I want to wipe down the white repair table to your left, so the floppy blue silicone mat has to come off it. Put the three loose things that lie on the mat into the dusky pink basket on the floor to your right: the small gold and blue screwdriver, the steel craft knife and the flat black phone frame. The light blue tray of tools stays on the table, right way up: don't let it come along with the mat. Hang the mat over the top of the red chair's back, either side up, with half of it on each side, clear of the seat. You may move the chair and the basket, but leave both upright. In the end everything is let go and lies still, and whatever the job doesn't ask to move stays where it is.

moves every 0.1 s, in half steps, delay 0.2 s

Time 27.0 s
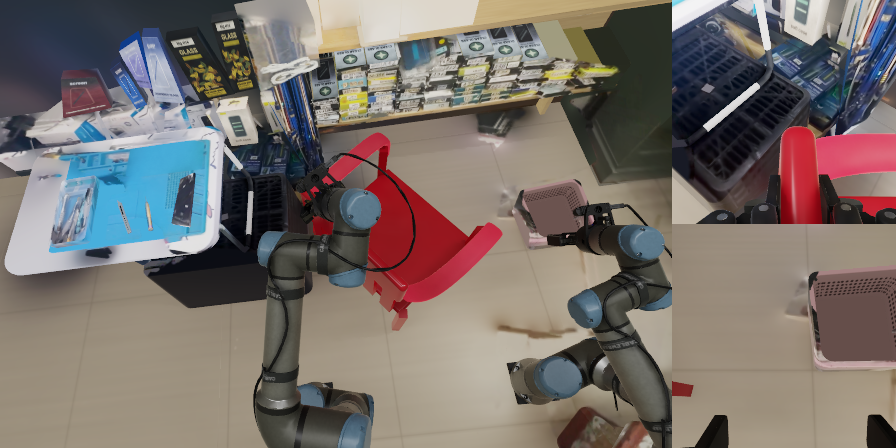C564 R649776363498589546600499508088 L468719379460574554576494565027

L521502618500530500490
L526502617500528500490
L531502615500528500490
L535502616498528499490
L542502612500530500490
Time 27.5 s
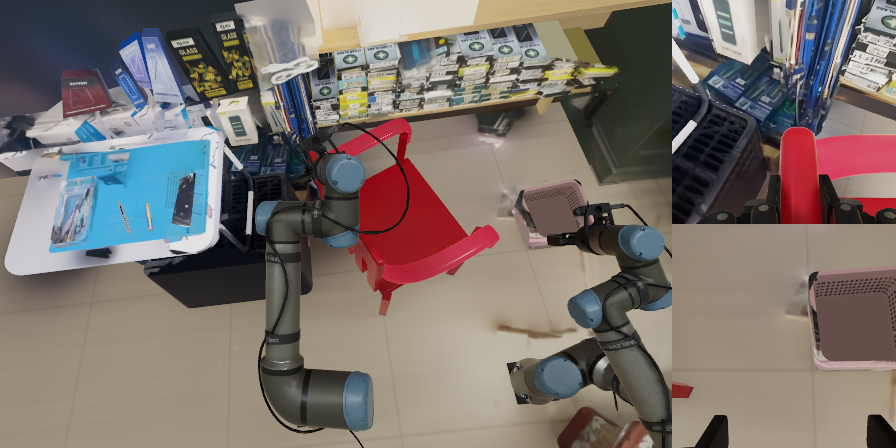C564 R649776363498589546600499508088 L471719403471574561588495548027

L545502611500530500490
L549504604500528500490
L548504599498524499490
L549506591498522499490
L549506589498522499490
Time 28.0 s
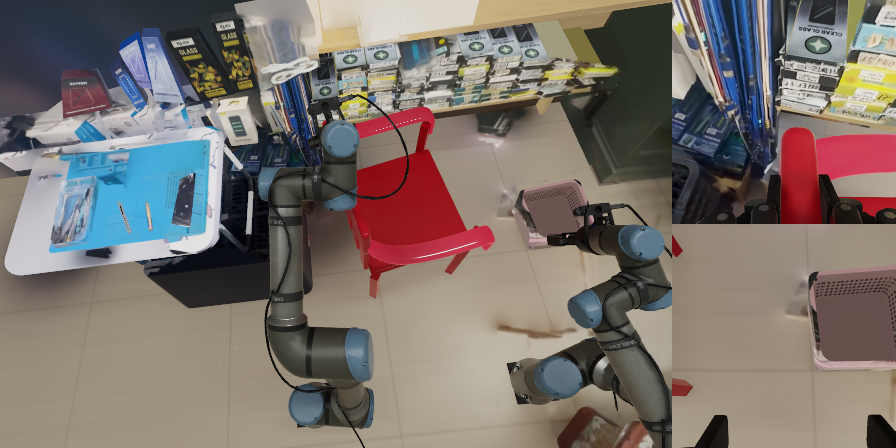C564 R649776363498589546600499508088 L481718430487574566597495525027

L537512577500516500490
L523518566500510500490
L509524551
L504522545
L500518532
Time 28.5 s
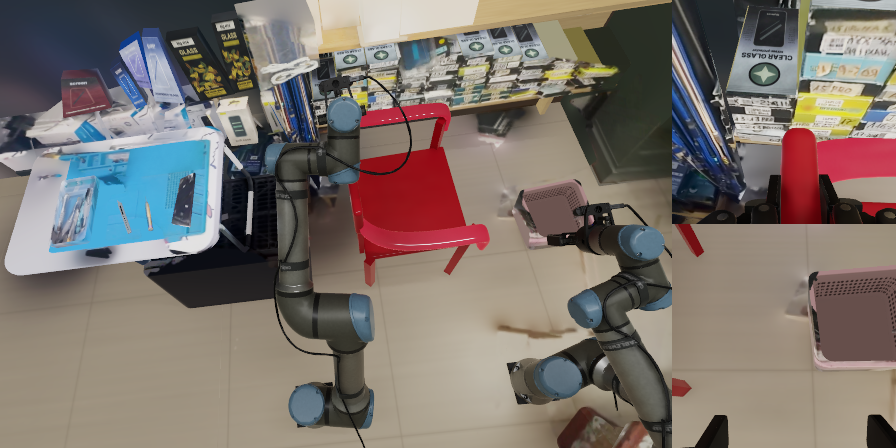C564 R649776363498589546600499508088 L489720446495574567599495513027

L498514525
L498510512
L500500500
L500500500
L499502491
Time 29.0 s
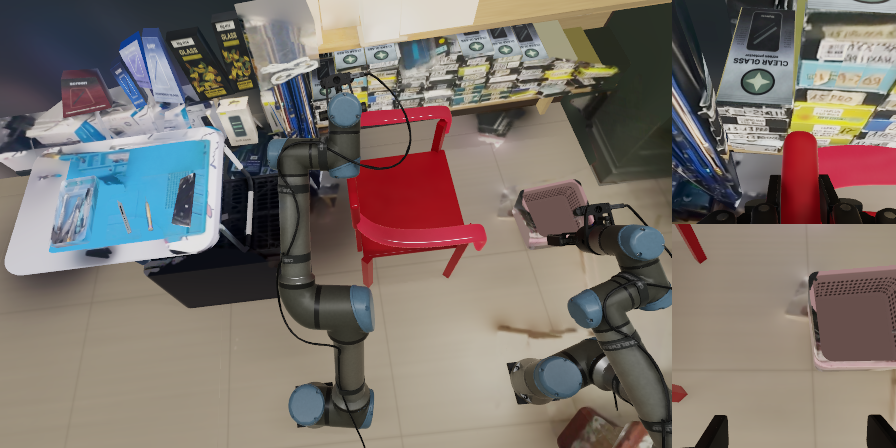C564 R649776363498589546600499508088 L490722452495574567599495513027

L500504494
hold
hold
hold
R505504504 L501506503
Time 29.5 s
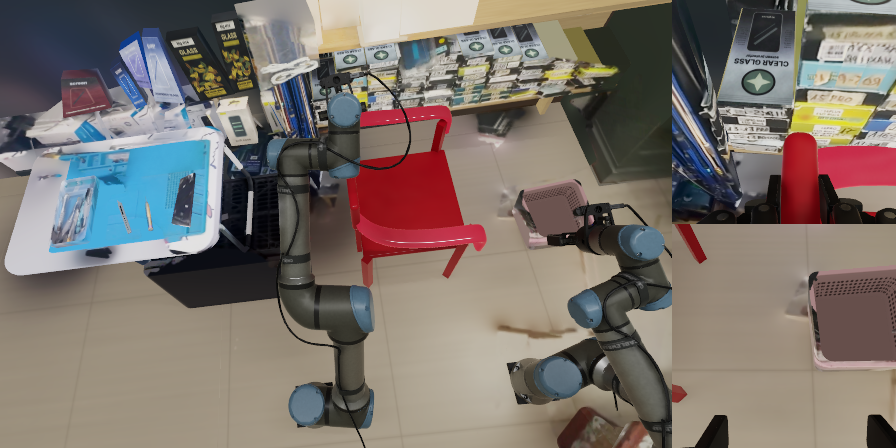C564 R649776363498589546600499508088 L489722451495574567599495513027

R510508507 L500508506
R525518521502500501500 L500508506500500500523
R537524529503500503500 L500508506500500500523
R554536542505502504495 L500504500500500500531
R563542547505502504495 L500498494497500501525
R569546553505502504492 L501488484497500501512
